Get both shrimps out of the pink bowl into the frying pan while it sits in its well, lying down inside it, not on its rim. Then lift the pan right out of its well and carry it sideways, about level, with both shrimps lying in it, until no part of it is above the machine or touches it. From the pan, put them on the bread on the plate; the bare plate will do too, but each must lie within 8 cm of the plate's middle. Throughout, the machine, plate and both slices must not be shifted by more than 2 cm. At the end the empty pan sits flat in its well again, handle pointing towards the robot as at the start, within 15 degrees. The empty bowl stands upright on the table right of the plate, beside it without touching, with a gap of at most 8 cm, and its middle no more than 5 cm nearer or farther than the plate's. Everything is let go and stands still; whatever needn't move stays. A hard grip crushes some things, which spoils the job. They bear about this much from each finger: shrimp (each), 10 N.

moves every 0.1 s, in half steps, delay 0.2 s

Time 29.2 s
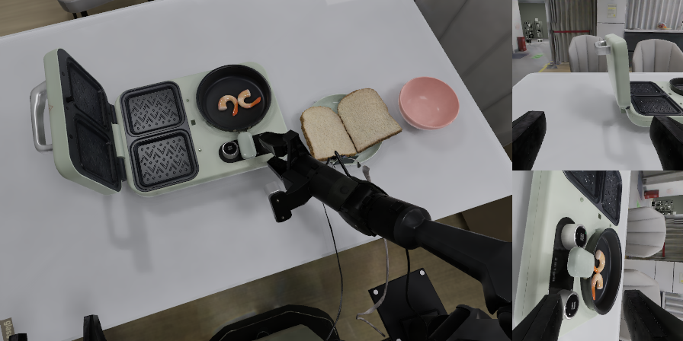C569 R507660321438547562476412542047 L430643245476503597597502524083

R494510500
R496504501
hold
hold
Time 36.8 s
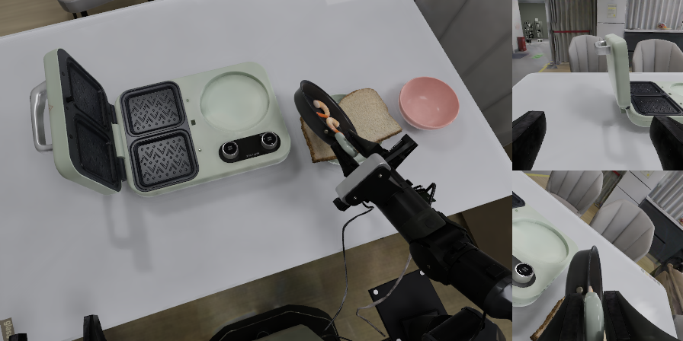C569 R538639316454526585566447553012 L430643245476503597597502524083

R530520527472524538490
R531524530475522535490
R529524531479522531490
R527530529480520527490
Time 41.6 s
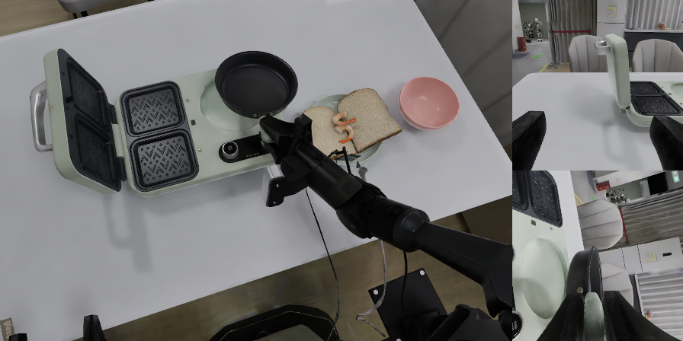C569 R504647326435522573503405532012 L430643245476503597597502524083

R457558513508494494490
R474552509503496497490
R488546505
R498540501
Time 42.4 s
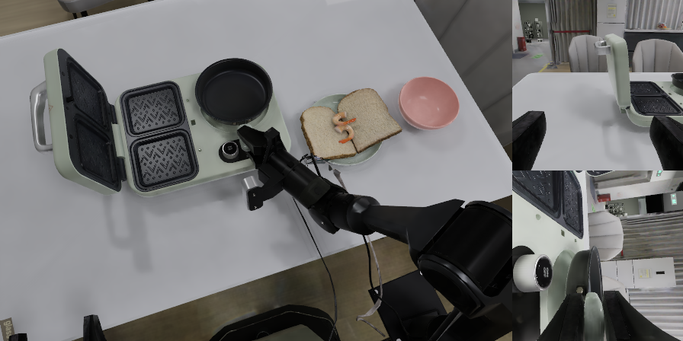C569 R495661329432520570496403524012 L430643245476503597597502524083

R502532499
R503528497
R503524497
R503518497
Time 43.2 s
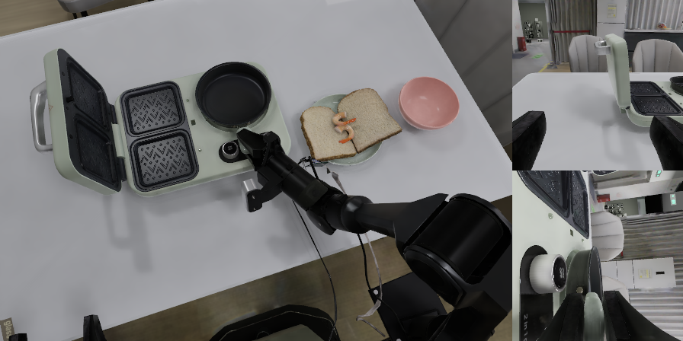C569 R495664329432520570496403523012 L430643245476503597597502524083

R505514497
R503512497
R502508499
hold
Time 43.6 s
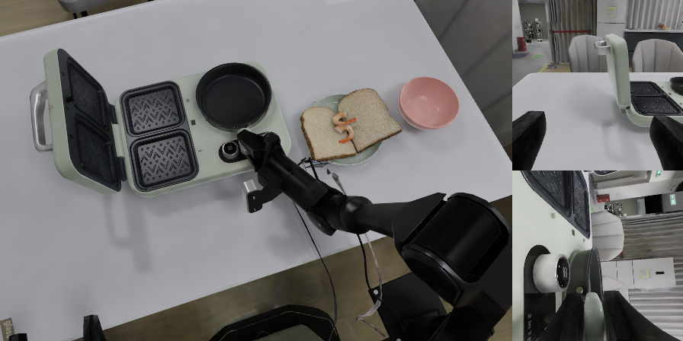C569 R495665329432520570496403524012 L430643245476503597597502524083

hold
R501502498500500500535
R501502498500500500535
R501502498500500500527
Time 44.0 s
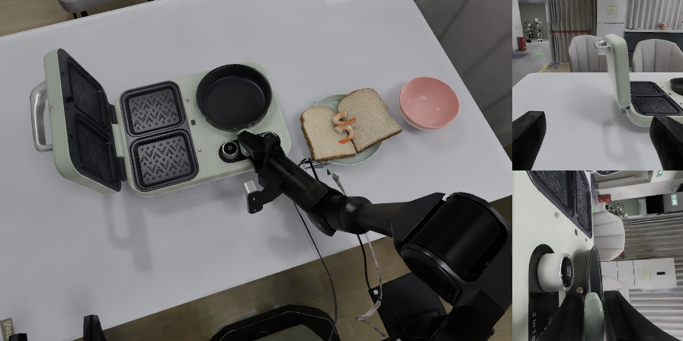C569 R495666329432520570495403523016 L430643245476503597597502524083

R501506498499500498507
R501508498
R502510499
R502510499
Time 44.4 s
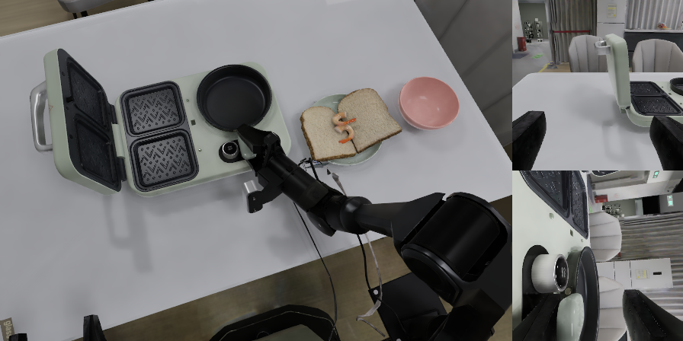C569 R495665329431518570496402522046 L430643245476503597597502524083

R508508494493502496500
R514506487488500492500
R529502471478500483500
R538496461473500480500
R533498466476500483500
R539478459476500481500
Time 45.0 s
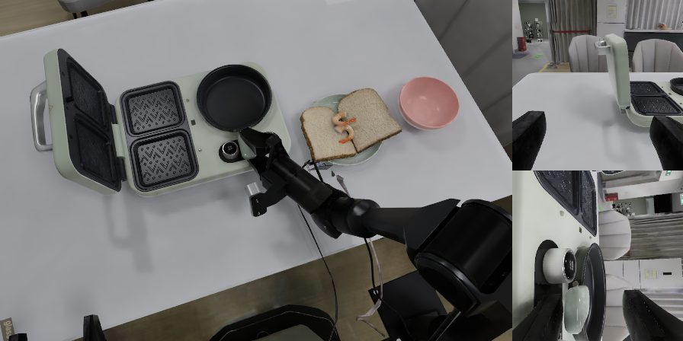C569 R498665326433527569491405528046 L430643245476503597597502524083

R547458451475500478500
R538468461480500484500
R523492478486500490500
R510514493490500493500
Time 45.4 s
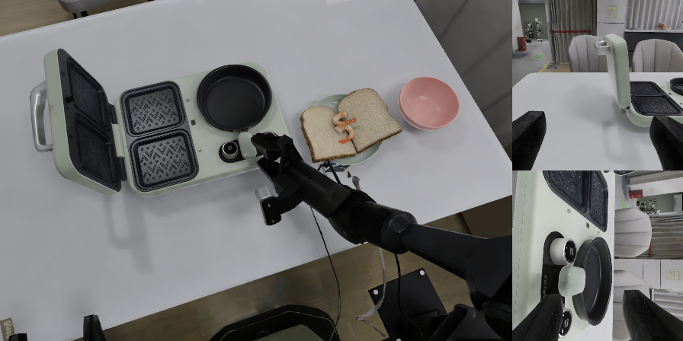C569 R504658319436540565482409538046 L430643245476503597597502524083

R505520497493502494500
R504518499493502496500
R504514501
R502514501
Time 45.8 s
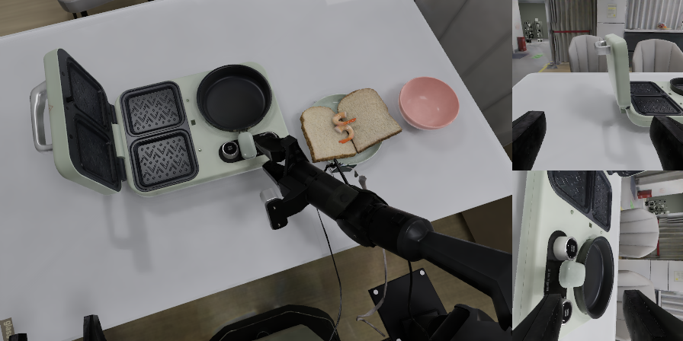C569 R505656317437544564479411541046 L430643245476503597597502524083

R502510501
R501508502
R501506502
R499504502
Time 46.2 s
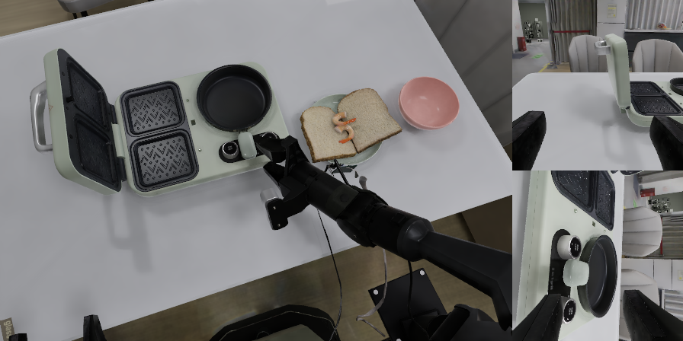C569 R506657317437545563479412543046 L430643245476503597597502524083

hold
hold
hold
hold
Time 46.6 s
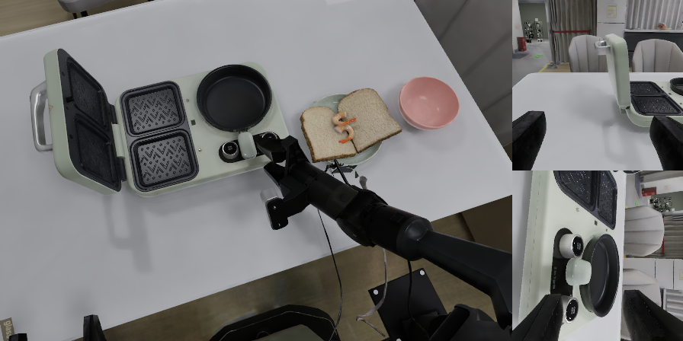C569 R506658317438546563479412543046 L430643245476503597597502524083

hold
hold
hold
hold
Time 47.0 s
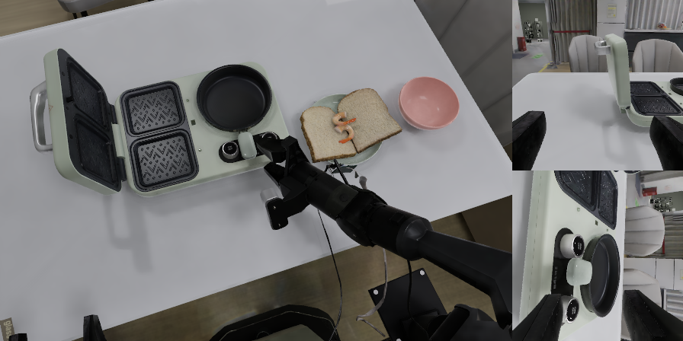C569 R506658317438546563479412543046 L430643245476503597597502524083

hold
hold
hold
hold
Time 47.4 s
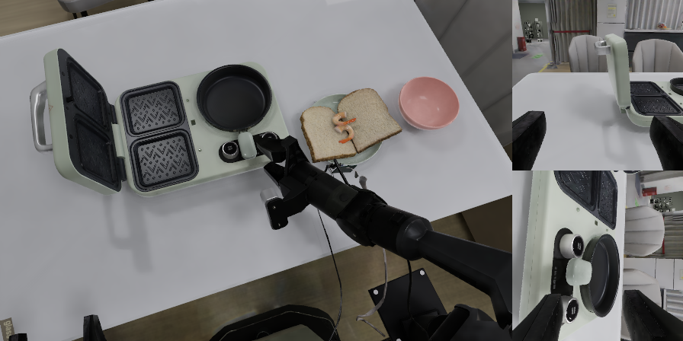C569 R506658317438546563479412543046 L430643245476503597597502524083

hold
hold
hold
hold
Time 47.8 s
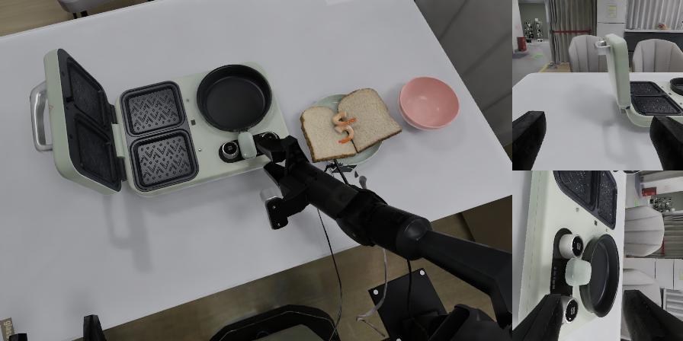C569 R506658317438546563479412543046 L430643245476503597597502524083

done
